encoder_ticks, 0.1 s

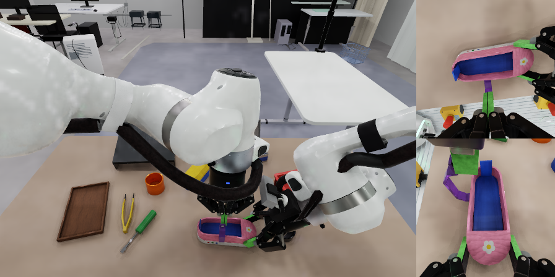R joints 97 -22 -62 -159 84 163 -133, 314 -99 23, 4 72 -70, 100 -5 1, 59. L joints -115 4 62 -120 -9 118 -42, 297 -30 112, -12 0 -99, -6 -100 0, 0. Camera -19 15 599, 79 -1 -61, -1 -100 1
3154,1800,1338,235,3000,3901,540,59,734,2093,2758,682,1949,3388,1566,0

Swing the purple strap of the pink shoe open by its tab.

3154,1800,1338,235,3000,3901,540,19,686,1961,2738,593,2144,3462,1386,0
